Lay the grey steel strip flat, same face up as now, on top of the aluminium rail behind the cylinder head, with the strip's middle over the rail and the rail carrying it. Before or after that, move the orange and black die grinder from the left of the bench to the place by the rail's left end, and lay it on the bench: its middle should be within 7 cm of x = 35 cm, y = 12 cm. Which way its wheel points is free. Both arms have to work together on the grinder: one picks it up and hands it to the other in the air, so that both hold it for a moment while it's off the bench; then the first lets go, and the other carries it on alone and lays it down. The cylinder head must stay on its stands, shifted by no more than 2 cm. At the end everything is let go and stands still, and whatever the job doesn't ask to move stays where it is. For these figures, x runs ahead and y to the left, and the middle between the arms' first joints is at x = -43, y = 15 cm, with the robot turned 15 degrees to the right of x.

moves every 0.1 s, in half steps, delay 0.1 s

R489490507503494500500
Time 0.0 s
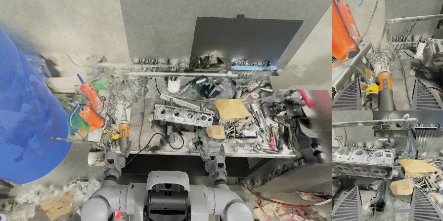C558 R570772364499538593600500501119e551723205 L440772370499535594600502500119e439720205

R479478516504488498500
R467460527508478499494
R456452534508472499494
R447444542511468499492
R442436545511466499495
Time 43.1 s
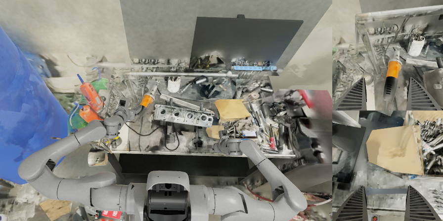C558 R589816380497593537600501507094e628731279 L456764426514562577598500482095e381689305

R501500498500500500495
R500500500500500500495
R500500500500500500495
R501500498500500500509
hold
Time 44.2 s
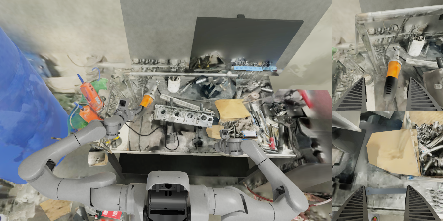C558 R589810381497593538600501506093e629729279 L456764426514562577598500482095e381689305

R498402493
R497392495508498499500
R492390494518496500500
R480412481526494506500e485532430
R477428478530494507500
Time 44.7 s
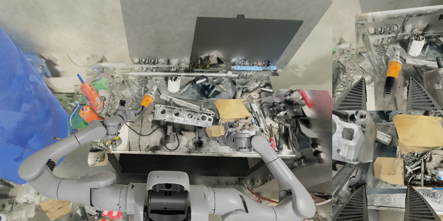C558 R589780382496586551600500509093e628728274 L456764426514562577598500482095e381689305

R476444475533494507500
R477436486536494507500
R473434495538494508500e435564415
R468426507540494508500e430556421
R448432519535492508500
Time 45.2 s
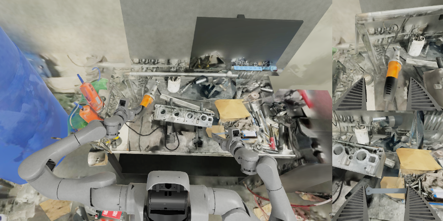C558 R584763381489565575599500515093e617743258 L456764426514562577598500482095e381689305

R438428540533490507500
R438440555523490506500e505500512
R444456558515492504500e543470530
R450472554507492501500
R465482536503494500500
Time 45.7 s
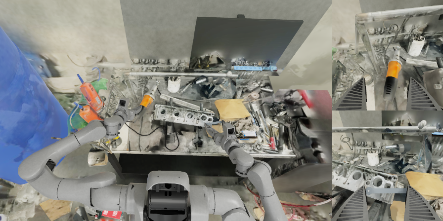C558 R571752392482551584598500521093e614746258 L456764426514562577598500482095e381689305

R467480543503496500500
R457484552502494501500
R452476561502492501500
R469476544e534462559
R470476545501496498500e534454559
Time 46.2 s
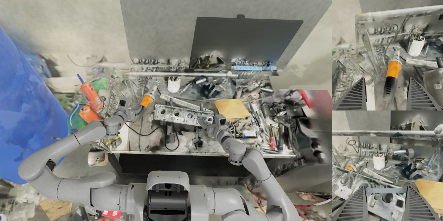C558 R562749403478550584597500526093e622739273 L456764426514562577598500482095e381689305

R458486551500494500500
R458474564
R473474548503498500500
R476476550501498498500
R464492556496496499500
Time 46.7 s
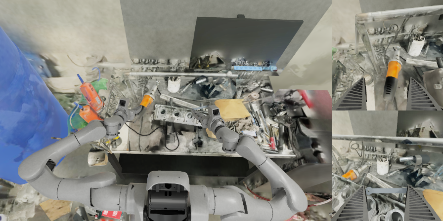C558 R552750413474553581595501530093e627730289 L456764426514562577598500482095e381689305

R468476573500496497500e489486600
R486454564507500498500e473526576
R474464559503498500500
R471504559494500498500
R467502571494500498500
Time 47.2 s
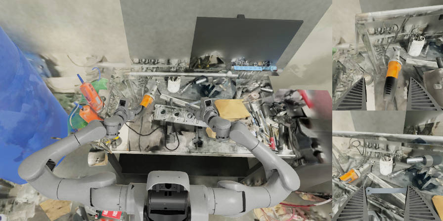C558 R546753426475558577595500531093e623729307 L456764426514562577598500482095e381689305

R472488549
R479504545493500499500
R483534548487502497500
R478536555484502497500e454490571
R484518538491500498500e476482548
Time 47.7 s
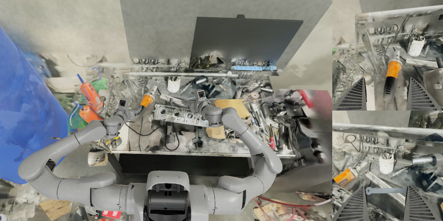C558 R541761437477566571595501531093e612732323 L456764426514562577598500482095e381689305

R488514539491502498500
R487538544485502496500
R483548548484504494500
R488524537491502498500
R488528534491502498500e475476536
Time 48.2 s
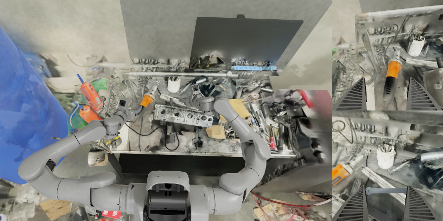C558 R538769447480574564596501529093e602730335 L456764426514562577598500482095e381689305

R489546538488502495500e467474540
R490542549488504495500
R492520532494502498500
R488530524493500499500
R491548526491500498500
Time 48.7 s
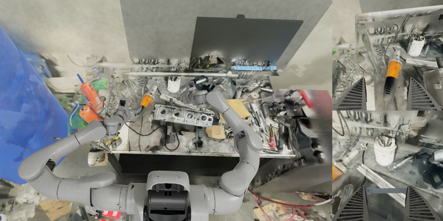C558 R536781454483580558596501527093e594727343 L456764426514562577598500482095e381689305

R490554528490500497500
R491530521
R492522516496500499500
R496526515
R496524515498500499500e487490510
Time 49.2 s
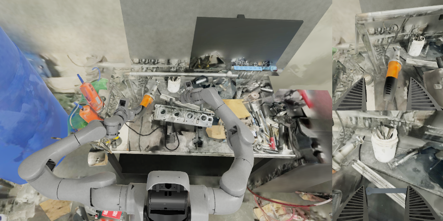C558 R535791459485584552596501527093e587726347 L456764426514562577598500482095e381689305

R497518513498500499500
R498508514
R498508512500500500500
R498508509
R498506509498502499500
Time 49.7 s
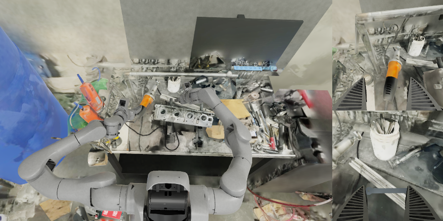C558 R534796460485585551596501528093e584725348 L456764426514562577598500482095e381689305

R498506509
R498506509
R501506508
R499502507
R501498506
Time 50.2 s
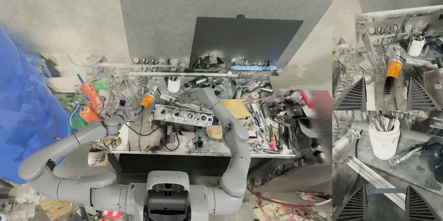C558 R534798461485585550596501527093e582724349 L456764426514562577598500482095e381689305

R501496506
R502496504
R502496504
R502496504
R502496504
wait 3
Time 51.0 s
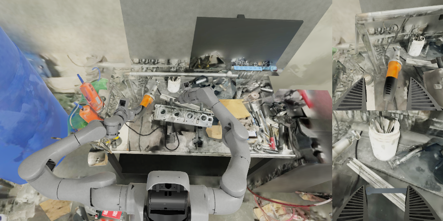C558 R534798462486585551596500527093e580723350 L456764426514562577598500482095e381689305

hold
R499512504496500499500
R496524507491498498500
R490532509490498497500
R487536513488500498500
R487532510493500499500
R487522510496500499500
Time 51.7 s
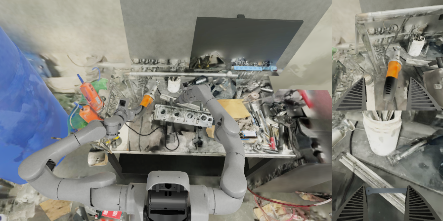C558 R534806464487589544596500527093e570720353 L456764426514562577598500482095e381689305

R489518504
R490508502
R494504501
hold
hold
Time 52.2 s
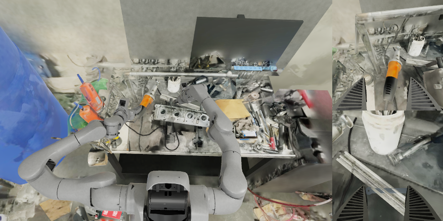C558 R533809465488590543596500527093e564719354 L456764426514562577598500482095e381689305

hold
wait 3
R500500500500500500514
R500500500500500500512
R500500500500500500508
hold
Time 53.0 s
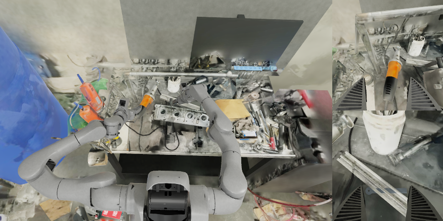C558 R533809465488590543596500527104e565719354 L456764426514562577598500482095e381689305

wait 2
R499492494
R502486488
R502476478
R507472472
R506474474
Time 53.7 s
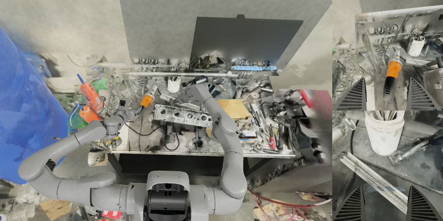C558 R533804463488589544596500527105e570720353 L456764426514562577598500482095e381689305

R506480477
R503486481
R503490487
R499496492
R497498495
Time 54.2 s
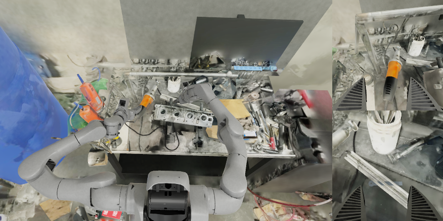C558 R535800460488589543596499527105e575720352 L456764426514562577598500482095e381689305

R497500495
R495500496
R495500496
R495500496
R495500496
R497500497
hold
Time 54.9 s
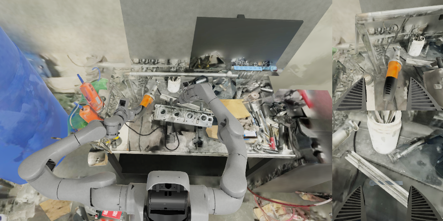C558 R534800459488590543596500527105e576720352 L456764426514562577598500482095e381689305

hold
hold
hold
hold
hold
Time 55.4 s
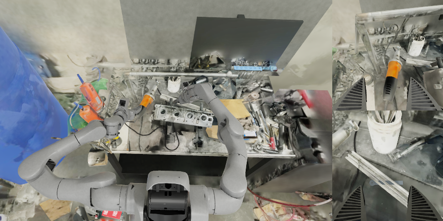C558 R534800459488590543596500527105e576720352 L456764426514562577598500482095e381689305

hold
hold
hold
hold
hold
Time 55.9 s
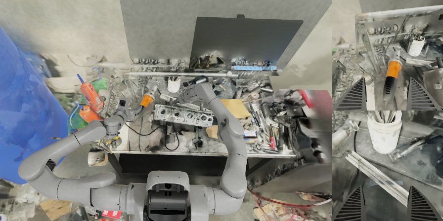C558 R534800459488590543596500527105e576720352 L456764426514562577598500482095e381689305

hold
hold
hold
hold
hold
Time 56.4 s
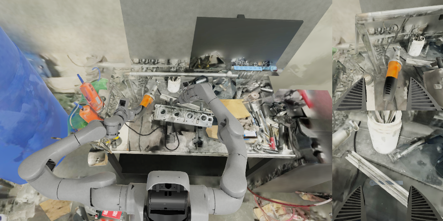C558 R534800459488590543596500527105e576720352 L456764426514562577598500482095e381689305

done
